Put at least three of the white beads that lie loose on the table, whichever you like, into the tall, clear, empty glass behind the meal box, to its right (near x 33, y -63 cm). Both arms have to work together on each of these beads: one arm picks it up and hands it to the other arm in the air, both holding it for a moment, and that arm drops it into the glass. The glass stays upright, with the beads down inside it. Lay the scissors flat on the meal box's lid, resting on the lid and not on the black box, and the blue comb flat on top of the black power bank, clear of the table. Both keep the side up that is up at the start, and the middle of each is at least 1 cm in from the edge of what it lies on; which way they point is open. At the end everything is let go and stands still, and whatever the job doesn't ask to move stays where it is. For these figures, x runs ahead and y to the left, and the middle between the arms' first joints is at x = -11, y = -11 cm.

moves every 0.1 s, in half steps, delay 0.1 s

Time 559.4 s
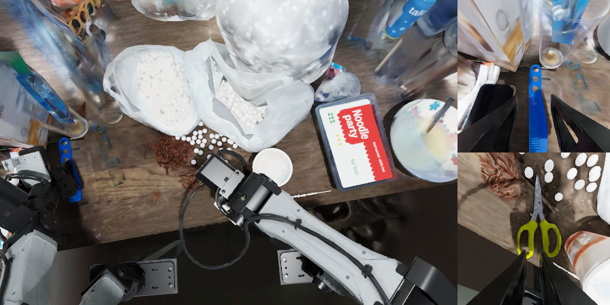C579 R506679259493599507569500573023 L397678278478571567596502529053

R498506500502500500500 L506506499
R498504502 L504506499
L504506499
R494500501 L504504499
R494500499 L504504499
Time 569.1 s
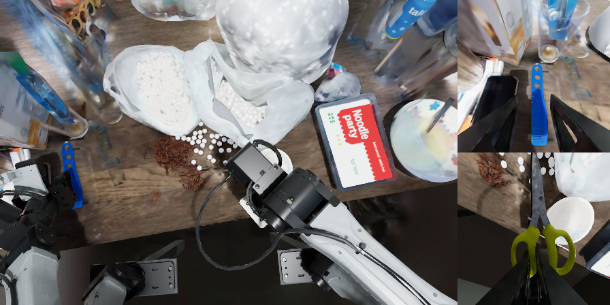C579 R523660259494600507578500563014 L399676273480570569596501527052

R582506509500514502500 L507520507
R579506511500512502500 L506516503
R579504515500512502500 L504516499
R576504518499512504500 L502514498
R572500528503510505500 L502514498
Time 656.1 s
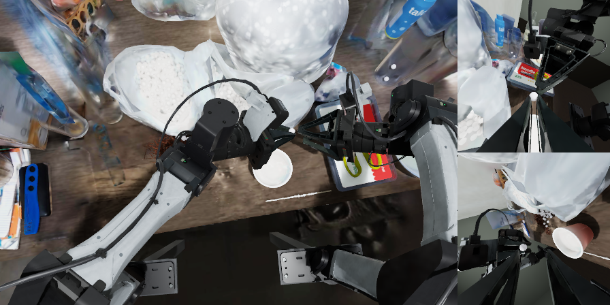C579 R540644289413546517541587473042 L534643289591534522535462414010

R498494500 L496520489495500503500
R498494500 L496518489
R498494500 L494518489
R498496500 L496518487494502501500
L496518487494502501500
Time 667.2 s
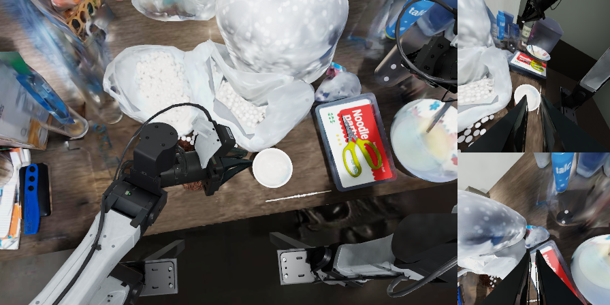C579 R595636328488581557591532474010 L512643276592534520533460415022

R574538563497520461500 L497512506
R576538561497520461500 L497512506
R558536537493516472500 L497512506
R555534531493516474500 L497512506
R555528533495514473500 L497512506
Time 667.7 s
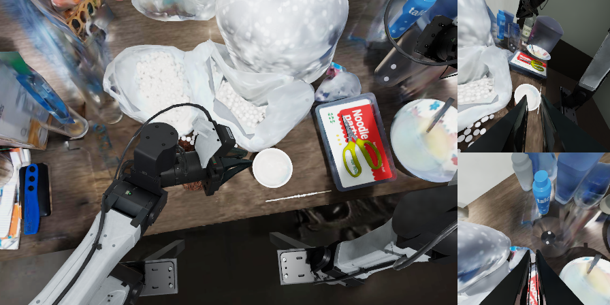C579 R604638339506580560593516468010 L512643276592535520534460415022

R556526537497512471500 L497512506
R543532522494510478500 L497512506
R538532515491510482500 L497510504
R535528517493508482500 L498506502
R534526516495508485500 L498504500
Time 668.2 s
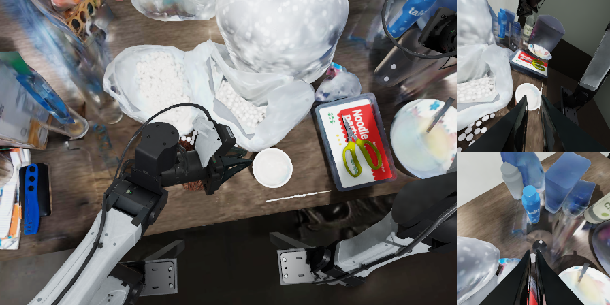C579 R611638345519577561593506464010 L512644277591536521535460415022

R526528511494506489500 L498504500
R519528506492504490500
R516532503491504492500
R514538501491506494500 L498504500
R511544498488506498500
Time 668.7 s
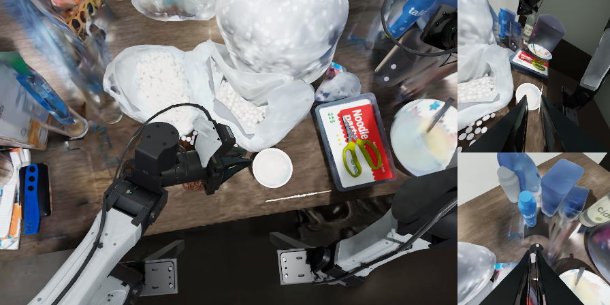C579 R612638346522576561593503463010 L512644277591536521535460415022

R509552494488506500500
R509552494488506500500
R507556493486506499500
R508558491486506501500
R508558491486506501500
R508558491486506501500
R508558491486506501500
R508558491486506501500
R507548493488504500500
R505530495492504499500
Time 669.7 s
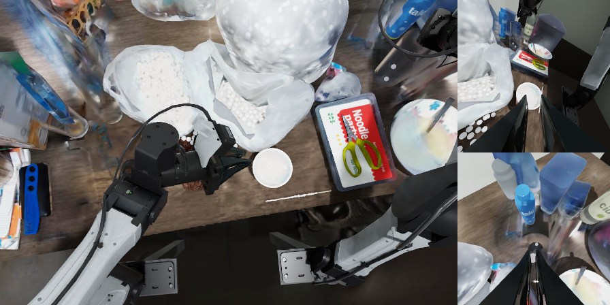C579 R613644345523579557592502461010 L512645277591536521535460415022

R502508498
hold
hold
hold
hold
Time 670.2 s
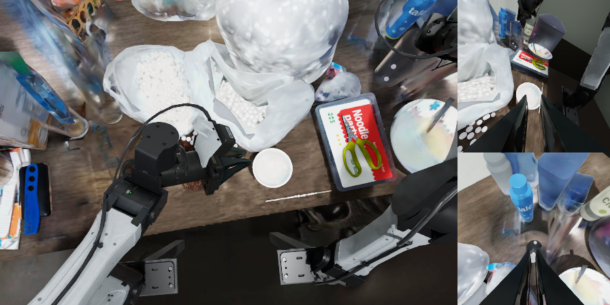C579 R613645345524580556592500460010 L512645277591536521535460415022

R500496500502500498500
R500494498
R499510496504500499500
R499520496
R498520491
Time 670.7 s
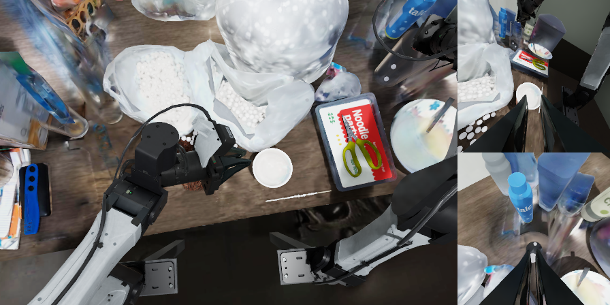C579 R613650345524579556592500460010 L512645277591536521535460415022

R499504494
R499486496507500497516
R499480496507500497516
R501470496507500497508
R500464498507500497500
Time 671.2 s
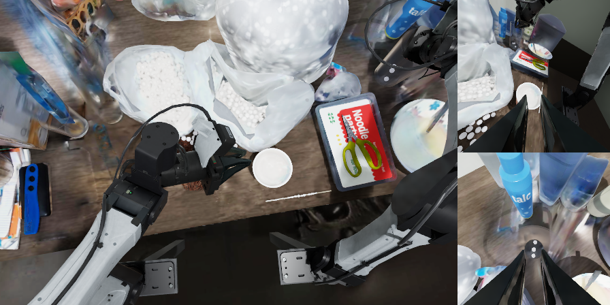C579 R613655345524580555592500460025 L512645277591536521535460415022

R500444500509500498500
R502428502511500496500
R502398502511500496500
R503370505513500494500
R499372496516500493500
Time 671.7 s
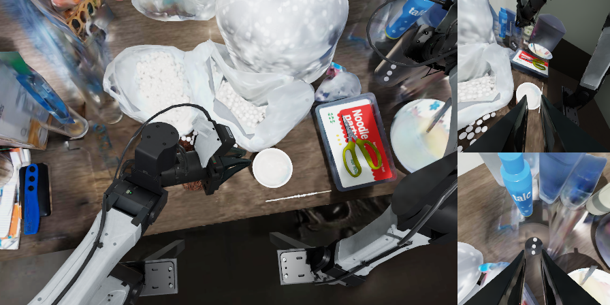C579 R613649344523581553592500460025 L512645277591536521535460415022

R493388484516500493500
R490428476509500496500
R492442480509500498500
R493456482507500497500
R492472480
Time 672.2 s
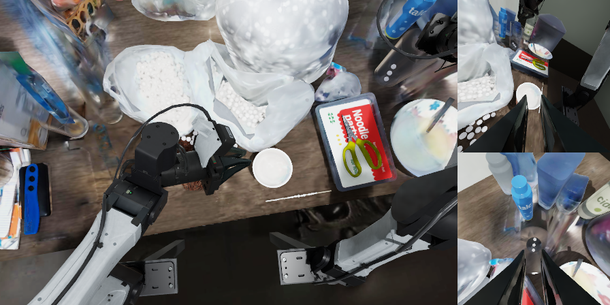C579 R612642342524580555592500460025 L512645277591536521535460415022

R493474482
R496472489504500499500
R499464496507500497500
R500468500507500497500
R502474502507500497500
R502472502507500497500
R502472502507500497500
R502472502507500497500
R502472502507500497500
R502472502507500497500
R502472502507500497500
R502474502507500497500
R502474502507498497500
R500476500507500497500
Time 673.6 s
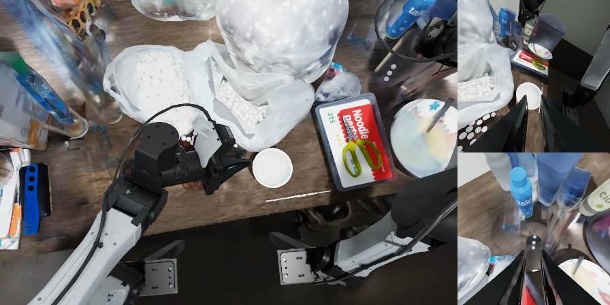C579 R612644341523581554592500460026 L512645277591536521535460415022

R500476500506500499500
R500478498
R498478498
R498478498
R498480498
R498478498
R498478498
R498478498
R498478498
R498478498
R498480498
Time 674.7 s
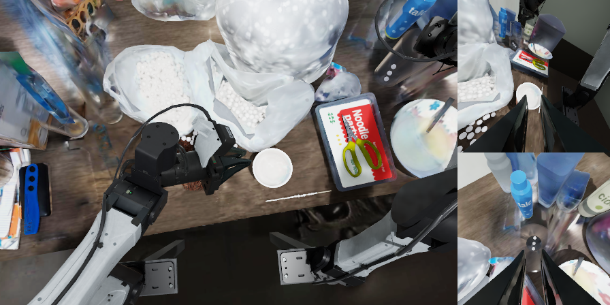C579 R612643341524580555591500460026 L512645277591536521535460415022

R500484498
R500492500
hold
R500506498
R500506498
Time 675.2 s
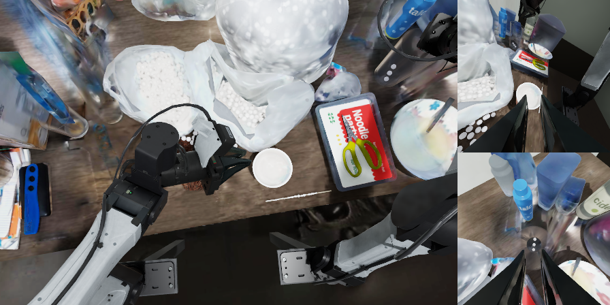C579 R612640341525579556591500460026 L512645277591536521535460415022

R500506498
R500506498
R500506498
R500506498
R500506498
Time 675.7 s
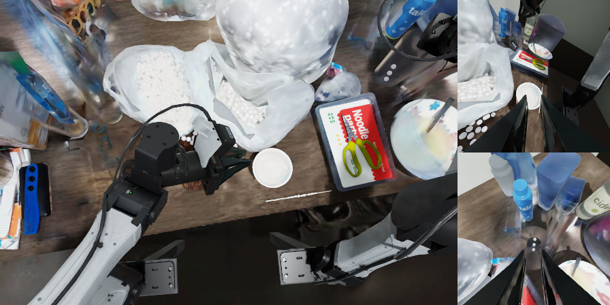C579 R612640341525579556591500460026 L512645277591536521535460415022

R500506498
R500506498
R500506500
R500504500
R500504498
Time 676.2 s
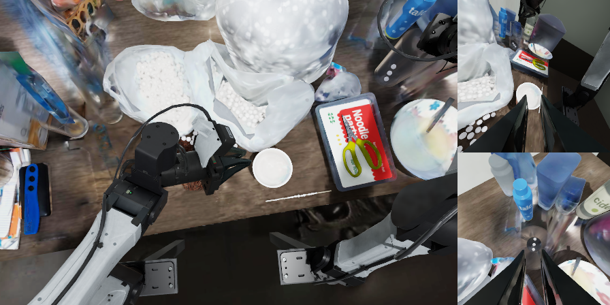C579 R612640341525579556591500460026 L512645277591536521535460415022

R500504500
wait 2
R500504500
R500504500
R500504500
R502504500
done
